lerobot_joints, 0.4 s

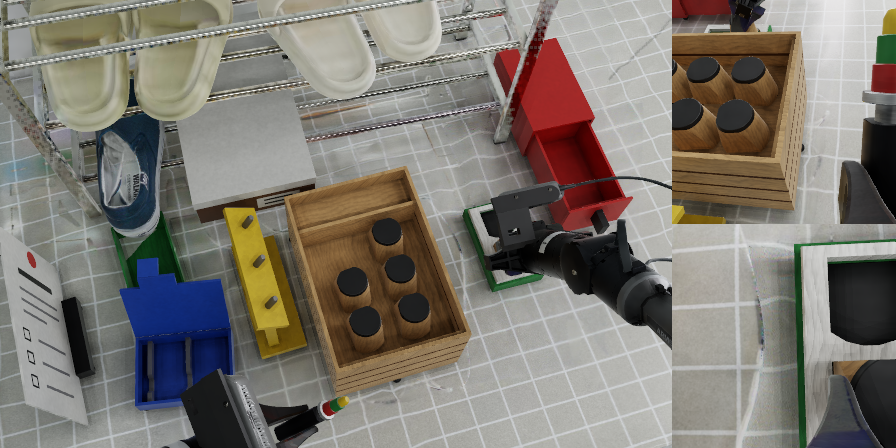R joints 4 96 -50 6 18 -2, 381 -259 63, 51 5 -86, 4 -100 -4, 38. L joints -17 54 -38 -61 57 94, 173 83 231, 26 -82 -51, -97 -21 -15, 16. Camera 19 79 997, 43 -10 -90, -22 -98 0
{"right_j1.pos": 4.1, "right_j2.pos": 96.3, "right_j3.pos": -49.5, "right_j4.pos": 5.8, "right_j5.pos": 18.1, "right_j6.pos": -2.0, "right_grip.pos": 38, "left_j1.pos": -16.6, "left_j2.pos": 54.3, "left_j3.pos": -38.5, "left_j4.pos": -61.1, "left_j5.pos": 57.1, "left_j6.pos": 93.8, "left_grip.pos": 16}

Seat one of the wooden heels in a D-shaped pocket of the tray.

{"right_j1.pos": 4.7, "right_j2.pos": 97.2, "right_j3.pos": -51.6, "right_j4.pos": 2.4, "right_j5.pos": 21.3, "right_j6.pos": 1.4, "right_grip.pos": 0, "left_j1.pos": -16.6, "left_j2.pos": 54.3, "left_j3.pos": -38.5, "left_j4.pos": -61.1, "left_j5.pos": 57.1, "left_j6.pos": 93.8, "left_grip.pos": 0}
